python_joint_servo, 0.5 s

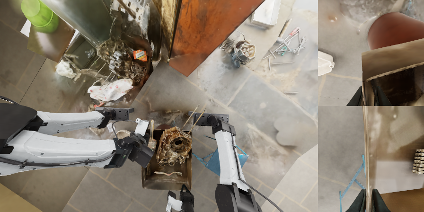R joints 159 137 118 -78 -2 67, -411 -161 420, 9 -7 -99, 99 4 9, 7. L joints -116 80 40 -39 3 -108, -115 96 411, -13 -13 -98, -13 -98 15, 12. Camera 83 5 942, -3 2 -100, 6 -100 -2
right.servo_j([2.782, 2.394, 2.062, -1.354, -0.036, 1.168])
right.gripper.move(0.007)
left.servo_j([-2.025, 1.399, 0.691, -0.685, 0.051, -1.893])
left.gripper.move(0.012)

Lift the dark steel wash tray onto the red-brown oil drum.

right.servo_j([2.783, 2.415, 2.062, -1.312, -0.056, 1.185])
right.gripper.move(0.000)
left.servo_j([-2.034, 1.437, 0.704, -0.655, 0.031, -1.942])
left.gripper.move(0.000)
